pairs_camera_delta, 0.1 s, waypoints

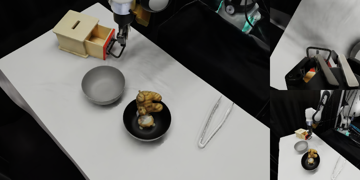R -44 -205 1012, 0 54 84, -17 83 -54, 36. Camera 842, 0 -55 -84

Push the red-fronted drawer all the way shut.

position x=-31 y=-14 z=+34 rotation rx=-0.4 ry=+3.7 rz=+5.3 grip=+1
